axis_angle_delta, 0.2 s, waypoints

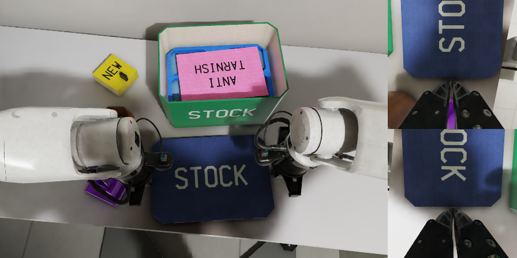R 325 -155 20, -2 14 -99, 99 15 0, 0. L 284 140 20, 2 -14 -99, -99 -16 0, 0. Camera 88 12 787, 39 4 -92, 9 -100 0

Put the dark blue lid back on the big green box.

right position: -0.1 0.4 0.0; rotation: -0.10 -0.01 -0.99 0.5
left position: 0.1 -0.6 0.0; rotation: -0.05 -0.87 -0.49 0.1
